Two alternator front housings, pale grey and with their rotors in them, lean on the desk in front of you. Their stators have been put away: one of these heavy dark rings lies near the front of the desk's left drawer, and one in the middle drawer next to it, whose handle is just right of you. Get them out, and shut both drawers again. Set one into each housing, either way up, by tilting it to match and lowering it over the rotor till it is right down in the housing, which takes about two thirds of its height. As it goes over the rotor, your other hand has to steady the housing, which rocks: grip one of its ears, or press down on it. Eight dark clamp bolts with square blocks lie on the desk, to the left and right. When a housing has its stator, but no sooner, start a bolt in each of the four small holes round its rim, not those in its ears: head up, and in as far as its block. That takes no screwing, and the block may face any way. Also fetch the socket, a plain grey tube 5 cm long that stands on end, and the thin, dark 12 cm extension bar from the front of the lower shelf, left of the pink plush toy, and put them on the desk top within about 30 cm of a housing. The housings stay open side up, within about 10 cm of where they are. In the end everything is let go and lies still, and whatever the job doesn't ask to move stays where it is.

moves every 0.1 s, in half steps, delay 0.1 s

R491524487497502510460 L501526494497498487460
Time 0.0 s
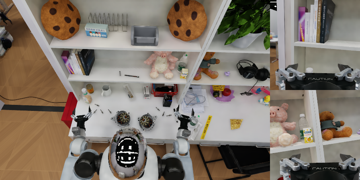C555 R593760396527492596596512474102e576781234 L406756393490511599599494510102e407769230

R481546471497502521460 L502552487496494476460
R473558464496502527460 L501570485494494471460
R473558464494502526461e483472458 L503570486493494470462
R473558464494502526474e498464459 L501570485494494472474
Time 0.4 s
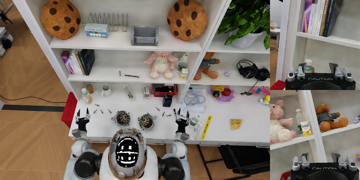C555 R590769390530498595593525471054e570779229 L406765391489515598596478514054e412769228

R471558464495500524486 L501566485494492472487e509490487
R473558464495502524500 L501570485492492471500e499484488
R475560465494502526500e500466469 L505568485494496472500
R473558464496502527500e515462469 L502570483494494472500
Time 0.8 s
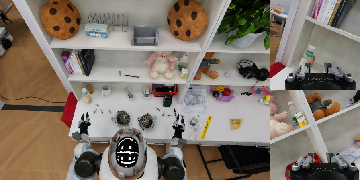C555 R585779383531507595586540469035e567773222 L406778388489521597589459520035e416768225

R471560464495502524500 L501570480494492472500
R474564463492502525500 L503566479495494473500e488478488
R474562463494502526500e511466477 L501566476494494472500e473472487
R476560464495502524500e525464481 L502568472493496474500
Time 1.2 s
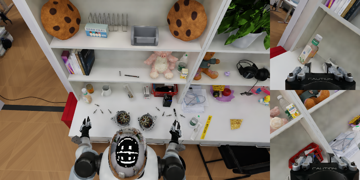C555 R579790376531515594577554466035e567766216 L406792384489527596578442525035e418766223

R471566464492500525500 L502564472494494475500
R474562463492502525500 L500566469493494474500e491478487
R476560462495504524500e511474487 L501562467493494474500e479472488
R476560464495504524500e520474490 L502560465494496477500
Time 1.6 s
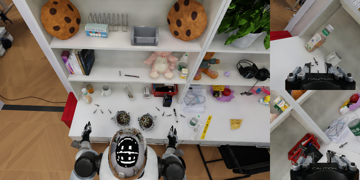C555 R575801369529524593565566463035e568761212 L406804379491533594564429531035e417762220

R471564464492500525500 L502558463496496476500
R474562463494500526500 L498560459495494478500e491472487
R476560462495502524500 L495560455493494479500e481468489
R476562462493504523500e512482495 L501556456493496479500
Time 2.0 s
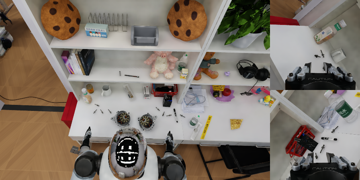C555 R570812362525532592551576460035e571756210 L406816371494536593549420535035e416758217

R475562461493504523500e519484498 L500554455494496479500
R472560462495500524500 L501554453495494478500e492476489
R475562461494502526500 L497556452494494477500e484474492
R476562462493502523500 L501556453494496479500
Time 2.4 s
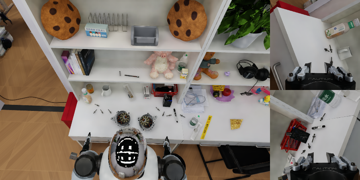C555 R565823355520539590536582456035e572753209 L406827363497540592534414539035e415753215

R475560461493502523500 L499554453494496479500
R476562459493502523500e511494501 L499556453493496479500e491484496
R476562462495504524500e513496502 L498554454494494479500e485486499
R485538477496502513500 L501534471496498489500
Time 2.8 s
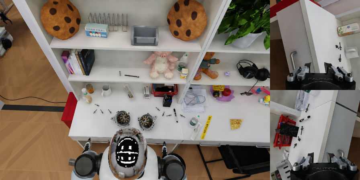C555 R561834348514545588520586452035e572752208 L406837354500543590519411542035e414750214

R486532480497500512500 L502532472496498489500
R484534479497500516500 L502530474498498486500
R486540473495502515500 L497536470495498487500
R492522485498502508500 L498522481496498494500e486492502
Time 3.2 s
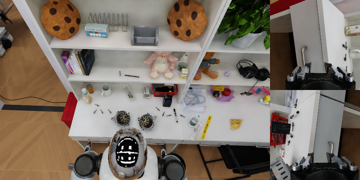C555 R558840344510549587510586450035e572752209 L406844348503545589510411544035e413749214

R491518487499500506500e513500504 L499516484498498495500e483492503
R491520487498500508500e517500506 L503516486499498493500
R491520487496500507500 L500520482496498494500
R491516491498500508500 L500514487498500495500
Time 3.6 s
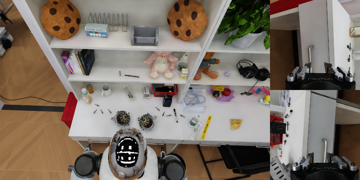C555 R557844341508550586505586449035e574752209 L406847345504546589505411546035e411748215

R493514492499500506500 L501512489500500496500
R495514491498502504500 L499514488498498495500
R493514492497502505500 L501512489
R493512492499500506500e509502504 L500510491500500496500e489496504
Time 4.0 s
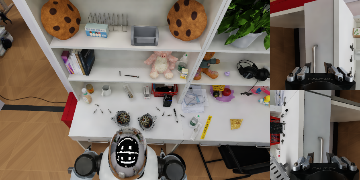C555 R556847339506552585502586448035e574752209 L406850343505546589502411546035e411748215

R495508496e512500503 L501508494e489496504
R497504496 L500506496
hold
hold
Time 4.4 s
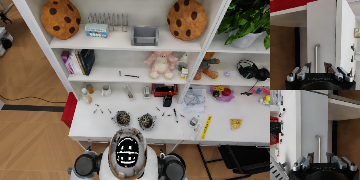C555 R555848339505552585500586448035e574753210 L406851342506546589500411546035e410749216

hold
R499514520 L499514520
R498526541 L499526539
R497530552 L498528550
R495528547 L497528543
R497520530 L498520528
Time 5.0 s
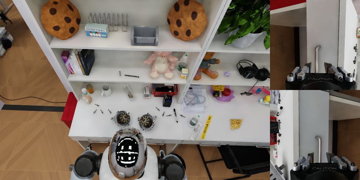C555 R555852346505552585500585448035e574760214 L406855350506546589500411546035e409755219

R497516523 L497516523
R497516523 L497516523
R499514524 L497514523
R499508515 L497510514
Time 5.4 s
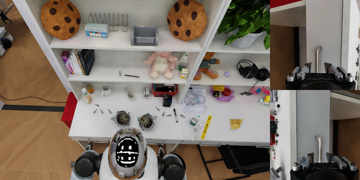C555 R555856351505552585500586448035e574765217 L406859355506546589500411546035e408760223

R497508510e512510512 L499508511
R497508512e511510514 L498508513
R498508513 L500508513
R500510513 L500508513
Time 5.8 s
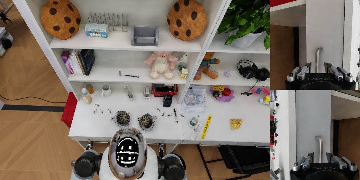C555 R554857354505552585500586448035e575768220 L406860357506546589500411546035e408763225

R500510513 L500508513
R499508511 L499506511
R498504504 L498502504
hold
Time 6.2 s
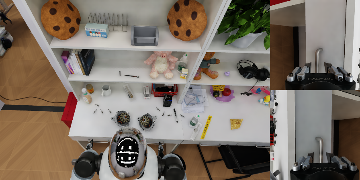C555 R555858356505552586500586448035e575770221 L406861359506546589500411546035e408765226

hold
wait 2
R498502499500500500465 L499502502499500502466
R498502499500500500465 L500500500500500500466
R500500500500500500477 L502498501500500500477
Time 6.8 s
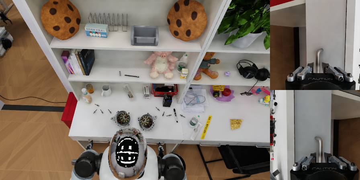C555 R555859356505552585500585448017e575770221 L405862359506546588500411547016e408765226

R501498503500500500490 L501498503500500500491
R499498502500500500490 L501498503500500500491
R499498502500500500490 L501498503500500500491
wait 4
R500498487 L500498487
R500498473 L500498473
R499498453 L499498453
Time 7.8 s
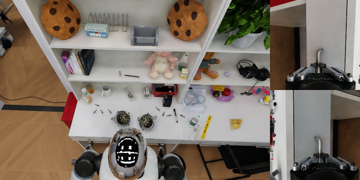C555 R555859355505552585500585448010e575769221 L405862358506547588500412547010e408764225

R500498442 L500498442
R499498435 L499498435
R499498435 L499498435
R499498435 L499498435
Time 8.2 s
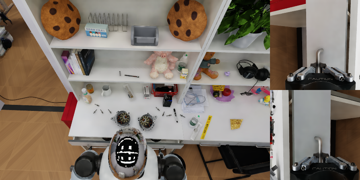C555 R554859343505552585500585448010e574762215 L405862346506547588500412547010e409758220

R499498435 L499498435
R499498435 L499498435
R497498434 L499498435
R497498434 L497500434
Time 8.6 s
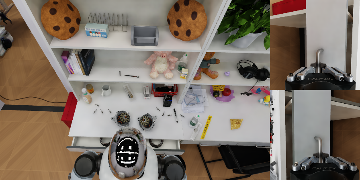C555 R554859330505552585500585448010e574755210 L405862333506547588500412547010e411751216

R499498435 L497500434
R498498432 L498500432
R498500432 L496500431
R499500439 L498500437
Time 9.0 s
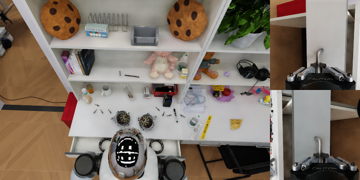C555 R553859317505552585500585448010e573748207 L404862320506547588500412547010e412745213

R499498448 L498500445
R499498457e509482495 L497500456e490480497
R499500475e513490500 L497500474e486486502
R498500481 L498500477
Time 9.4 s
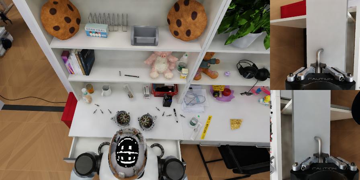C555 R553859307505552585499585448010e572744205 L404862311506547588500412547010e412741211

R499498479 L498498477
R499498475 L497500474
R499498479 L497500479
R500498482 L498500481
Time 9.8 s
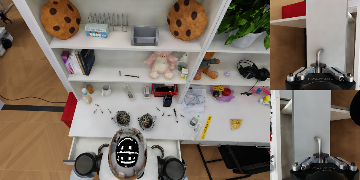C555 R553859304505552585500585448010e573743205 L404862307506547588500412547010e412740211

R499498484 L497500479
R500498482 L497500479e490490502
R498498486 L498500481e487492503
R500498491e510498503 L499500488
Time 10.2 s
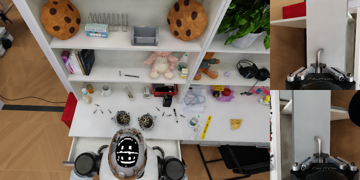C555 R553859301505552585500585448010e573742204 L404862304506546588500412547010e411739211

R500498496e510500503 L497500492
L498500495
L498498495
L498500495
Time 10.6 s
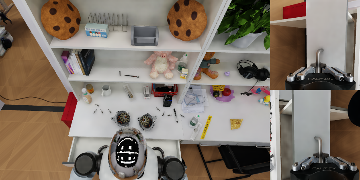C555 R553859300505552585499585448010e574741205 L404862304506547588500412547010e410739211

L498500495
hold
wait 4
R500500500500500500522
R500500500500500500522
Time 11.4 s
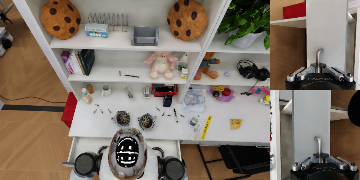C555 R553859300505552585500585448012e574741205 L404862303506547588500412547010e410738211

R500502500500500500518
R500502500500500500505
hold
hold
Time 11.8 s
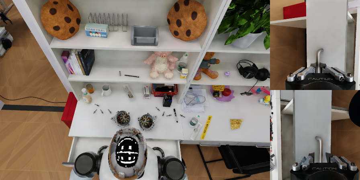C555 R553858300505552586500586448031e574740204 L404862303506547588500412547010e410738211

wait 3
R499478479
R498452459
R501420471496496498500
R504398500494492495500
R505412527493480488500
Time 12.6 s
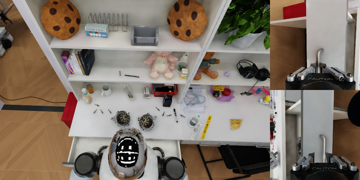C555 R552848294504554584502584446031e578730203 L404862303506547588500412547010e410738211

R503440535487470485500
R507462539486468482500
R506468538488468483500e568460538
R505476536487470485500
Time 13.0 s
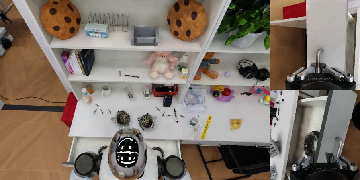C555 R553838299494563578523577440031e592716208 L404862303506547588500412547010e410738211

R504480538486468482500
R503482539486468482500
R503482539487468485500
R501484538487468485500
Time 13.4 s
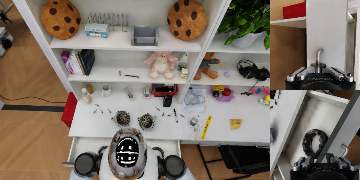C555 R554837305486573567546565439031e605711218 L404862303506547588500412547010e410738211

R501486538486468482500
R501488538486466482500
R499490539487466485500e528500534
R501492538487468485500e517512520
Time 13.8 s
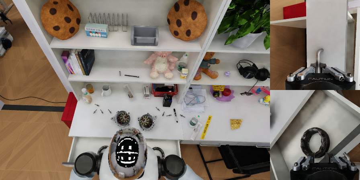C555 R555836309481583553567551446031e617709230 L404862303506547588500412547010e410738211

R506492543488470483500
R503496544488468483500
R501498543488466483500e529540545
R501500543488466483500e530544553
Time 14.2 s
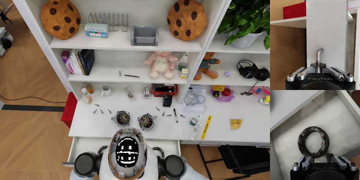C555 R556837314481591538584535458031e623712239 L404862303506547588500412547010e410738211

R502502546490470484500
R499506542487468485500
R500510536486466484500
R507512537486466482500
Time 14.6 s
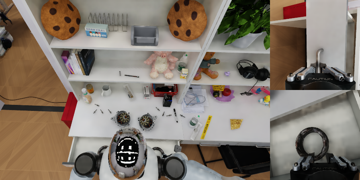C555 R557839321485596524595521475031e631717260 L404862303506547588500412547010e410738211

R508514533486466482500
R509510518491476487500
R503508517492482489500
R502510514490480488500
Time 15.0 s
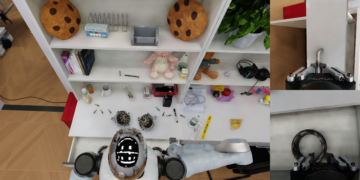C555 R558841326492599513599509492031e633708302 L404862303506547588500412547010e410738211

R500508527494478490500
R500506513495488496500
R501504512495492496500
R502506510494488495500
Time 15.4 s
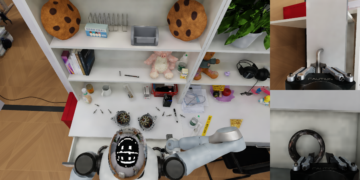C555 R559843328497600507600503503031e629706316 L404862303506547588500412547010e410738211

R500506518495486493500
R501506516493486492500
R499506515495488493500
R499504511499494497500
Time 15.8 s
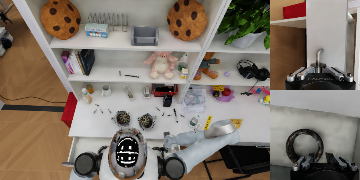C555 R560844330501600502599498512031e625705324 L404862303506547588500412547010e410738211

R496502503
hold
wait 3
R504520497500500500505
R509540495500500500505
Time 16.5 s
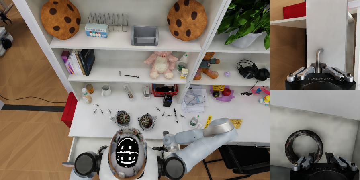C555 R560845331502600502599498514032e623706327 L404862303506547588500412547010e410738211

R509546495
R504540500
R502532501
R500518500
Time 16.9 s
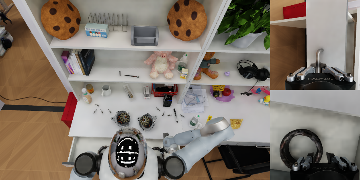C555 R561853330502600502599498514035e621710331 L404862303506547588500412547010e410738211

R500514500
R498516504e483502525
R499516502e480502528
R504516497
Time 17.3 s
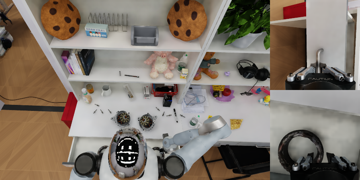C555 R561857331502600502599498514035e619712334 L404862303506547588500412547010e410738211

R502516496
R502516496
R500512500
R499506502e487496518
